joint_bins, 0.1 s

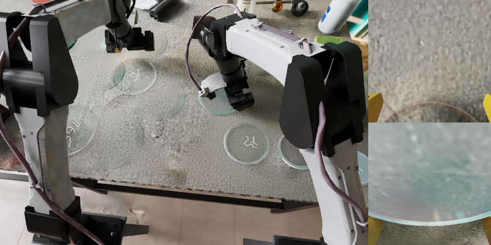R joints 31 142 122 -75 20 -75, 424 -94 13, 10 -34 -94, 96 28 0, 94. L joints -3 136 113 -44 -4 -10, 554 259 39, 40 5 -92, 13 -99 0, 93. Camera 30 8 556, 45 9 -89, 11 -99 -4

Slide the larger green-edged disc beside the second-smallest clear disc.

131 127 127 129 128 125 254 128 128 128 128 128 128 254
